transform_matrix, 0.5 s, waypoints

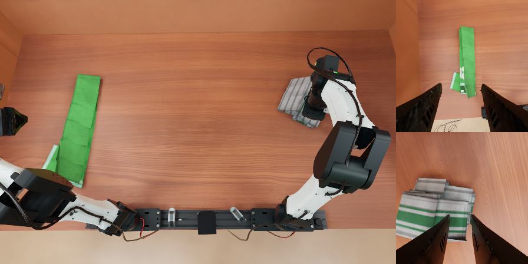R 359 -381 82, 7 -28 -96, -92 36 -17, 37. L 257 513 288, 45 -4 -89, -7 -100 1, 62. Camera 12 12 890, 32 1 -95, 0 -100 -1
right matrix: -0.391 -0.918 0.068 0.359 -0.890 0.358 -0.282 -0.381 0.234 -0.171 -0.957 0.082; gripper: 0.037
left matrix: 0.890 -0.071 0.450 0.257 -0.059 -0.997 -0.042 0.513 0.452 0.011 -0.892 0.288; gripper: 0.062

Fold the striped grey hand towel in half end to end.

right matrix: -0.456 -0.880 0.129 0.357 -0.877 0.420 -0.232 -0.375 0.150 -0.219 -0.964 0.063; gripper: 0.036
left matrix: 0.891 -0.071 0.449 0.257 -0.059 -0.997 -0.041 0.513 0.451 0.010 -0.893 0.288
